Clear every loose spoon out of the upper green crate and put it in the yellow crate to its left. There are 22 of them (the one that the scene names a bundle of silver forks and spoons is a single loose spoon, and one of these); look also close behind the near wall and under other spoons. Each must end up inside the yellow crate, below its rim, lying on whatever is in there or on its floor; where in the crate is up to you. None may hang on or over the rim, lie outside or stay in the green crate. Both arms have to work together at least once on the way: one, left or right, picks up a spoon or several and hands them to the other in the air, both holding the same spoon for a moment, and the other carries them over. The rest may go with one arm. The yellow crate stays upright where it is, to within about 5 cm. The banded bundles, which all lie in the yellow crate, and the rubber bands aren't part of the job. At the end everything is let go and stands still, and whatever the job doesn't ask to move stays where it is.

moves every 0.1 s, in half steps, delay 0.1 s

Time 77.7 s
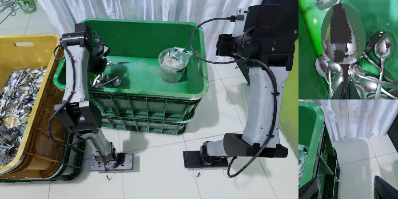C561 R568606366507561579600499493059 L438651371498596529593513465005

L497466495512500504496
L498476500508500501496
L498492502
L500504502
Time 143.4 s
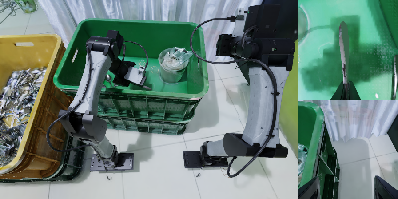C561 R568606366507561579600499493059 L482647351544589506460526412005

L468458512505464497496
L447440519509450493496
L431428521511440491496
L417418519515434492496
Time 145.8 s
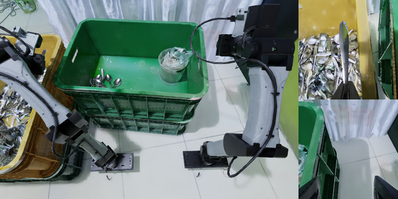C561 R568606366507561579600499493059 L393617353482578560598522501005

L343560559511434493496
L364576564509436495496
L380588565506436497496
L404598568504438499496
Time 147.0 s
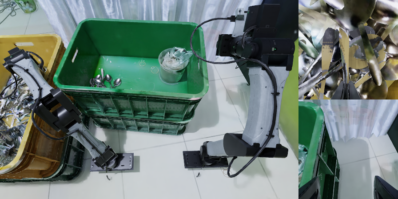C561 R568606366507561579600499493059 L378667359488598519577497564005

L441514549517488523496
L441510545515492522496
L444508543515494522496
L444508541515494522496
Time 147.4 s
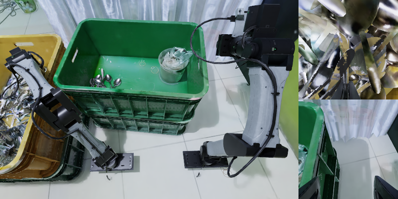C561 R568606366507561579600499493059 L378668360488597519575496566005

L444508541515494522496
L448508539515496522496
L452504538513496520496
L457502535514498518496
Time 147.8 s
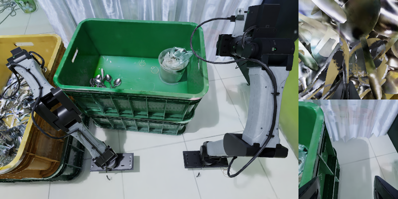C561 R568606366507561579600499493059 L377669361485597520574498567005

L463498531512498514496
L470496530513500512496
L476494525511500510496
L483492520511500508496
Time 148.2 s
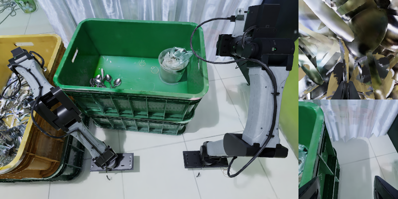C561 R568606366507561579600499493059 L373670363481596521574500568005

L488490515509500505496
L492488511508500503496
L497488508506502503496
L497488506
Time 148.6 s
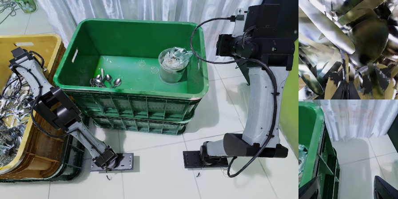C561 R568606366507561579600499493059 L372671365479595523574500568005

L497486504
L497488504
L498488502
L498488502
L500488502
L500490502
L500490502
L500490502
L500490502502500502518
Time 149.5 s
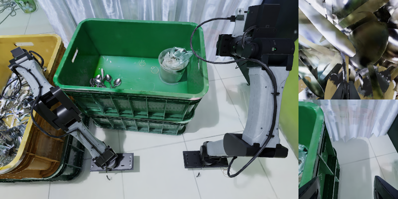C561 R568606366507561579600499493059 L371671365479595523574500568005

L500490500502500502518
L500490500502500502514
L500492500
L500492500
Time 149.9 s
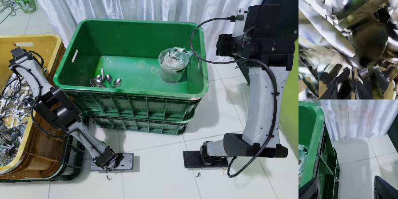C561 R568606366507561579600499493059 L371670365479595524574500568021

L500492500
L500478500506498501500
L500464500510498501500
L498434500518496502500
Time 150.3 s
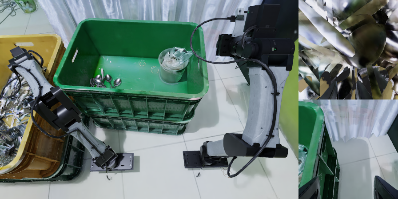C561 R568606366507561579600499493059 L371669365478594525574499568021

L499412496524494503500
L494384483530492504500
L491368475536490503500
L504358470536488501500
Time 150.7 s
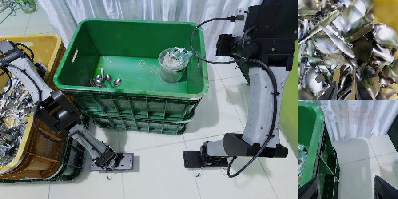C561 R568606366507561579600499493059 L368652365471588538573494569021

L522360471534490499500
L565380479529492496500
L599398483523496491500
L629424487516496488500
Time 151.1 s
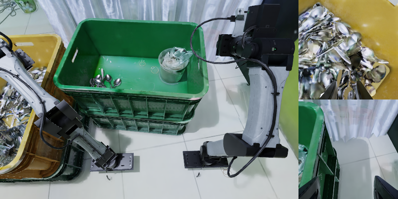C561 R568606366507561579600499493059 L370626361462576553570485570021

L646434498514498488500
L653458501508498487500
L650474498502496486500
L644504497496494483500
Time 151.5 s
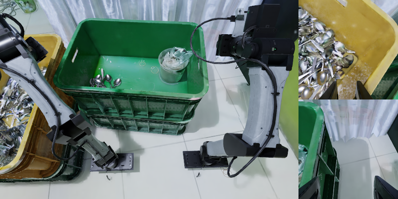C561 R568606366507561579600499493059 L399609360466568565573475564021

L641528501489492480500
L630568508479490479500
L617594516473488478500
L594632519463484479500
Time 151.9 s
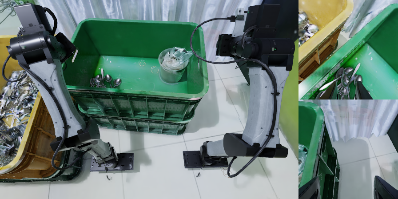C561 R568606366507561579600499493059 L422610361475571565575471560021

L578646523460482480500
L560654518460482482500
L550652515464484485500
L533642507467484488500
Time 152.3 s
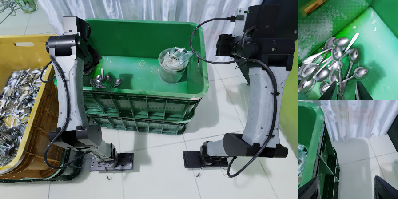C561 R568606366507561579600499493059 L439635362483588545570479568021

L524630501471486488500
L512608502477488489500
L510596501481492489500
L510574503485494492500
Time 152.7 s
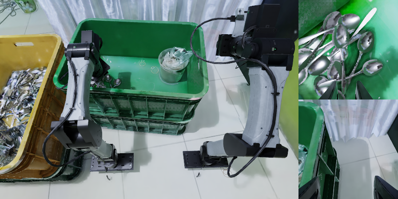C561 R568606366507561579600499493059 L441651362486593533566484573021

L508564501487496492500
L506544501489496494500
L504538499490496497500
L500530498490496499500
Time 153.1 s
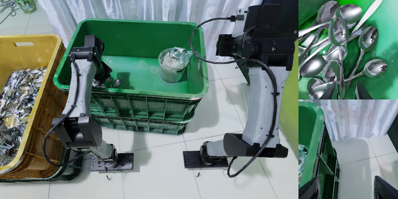C561 R568606366507561579600499493059 L442656362489595531566484574021

L501532496490496499500
L501530494488496498500
L499530494488496498500
L499528494488496498500
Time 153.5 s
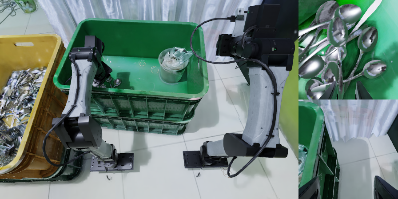C561 R568606366507561579600499493059 L442657362489595531565483574021

L501524496490498501500
L499516496494498501500
L499506496
hold
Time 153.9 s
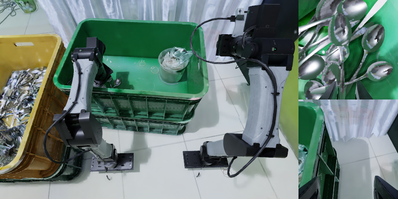C561 R568606366507561579600499493059 L442660362489596527564486576021

hold
hold
hold
hold
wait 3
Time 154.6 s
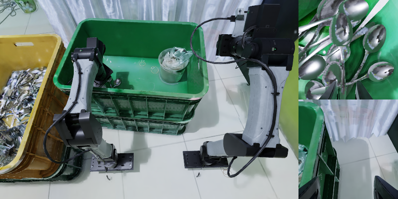C561 R568606366507561579600499493059 L442660362489596526564487576021

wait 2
L500516500494500499500
L498532500486500498500
L498552502480500499500
L497568504474502498500
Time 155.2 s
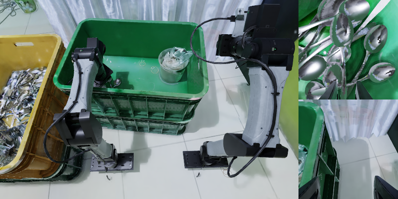C561 R568606366507561579600499493059 L442661362488596525564488576021

L496568499474502498500
L496558499478500499500
L496542499484500498500
L496536501486500498500
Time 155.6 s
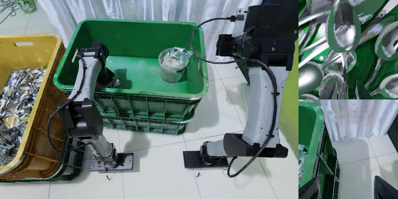C561 R568606366507561579600499493059 L442670362489598513564497577021

L496530501488500498500
L496526499490500499500
L496520499492500499500
L496514497494500499500
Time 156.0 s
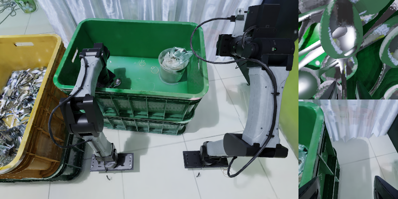C561 R568606366507561579600499493059 L442674363489599509564500577021

L496514499494500499478
L496514499494500499478
L496512499496500499493
L496510499496500499495
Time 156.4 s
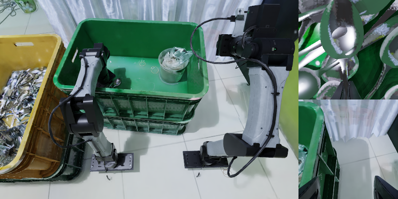C561 R568606366507561579600499493059 L442674363489599509564500577005

L496500499500500500495
L496492497502500498495
L498472498510500499495
L500454498516500500495
L505424497528502500495
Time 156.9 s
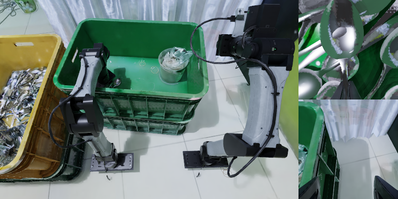C561 R568606366507561579600499493059 L442673363489599510564499577005

L508398497538502499495
L512382500542502500495
L513380506544502500495
L513396508538500499495
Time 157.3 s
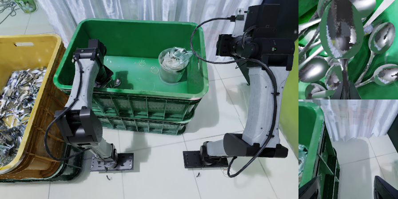C561 R568606366507561579600499493059 L442661362488596525564488576005

L512414504533500498495
L510436503522500499495
L508450503518500498495
L508462503514502498495
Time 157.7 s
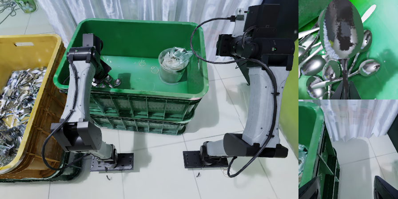C561 R568606366507561579600499493059 L442651362488592536563479574005

L508468501512502498495
L508470501512502498495
L508470501510502497495
L508470501510502499495
L510470501510502499495
L508474501510502499495
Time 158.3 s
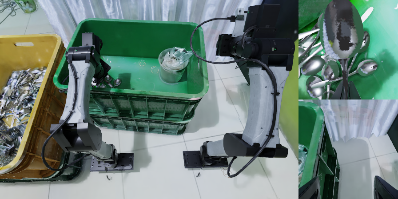C561 R568606366507561579600499493059 L443650362488592538563478574005

L506482501506500499495
L504492501
hold
L502504502
